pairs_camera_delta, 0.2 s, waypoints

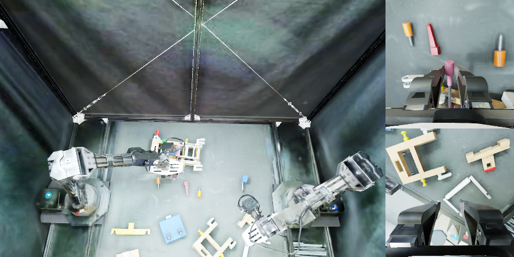R 220 405 982, -20 52 83, 86 -31 40, 28. L -83 220 1198, 31 46 83, -95 6 32, 14. Camera 1236, 3 -44 -90

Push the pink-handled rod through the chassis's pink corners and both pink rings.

R: rotation rx=-0.1 ry=+0.0 rz=+0.0 grip=+1 | L: position x=+0 y=-5 z=+2 rotation rx=+0.0 ry=-0.1 rz=-0.2 grip=-14
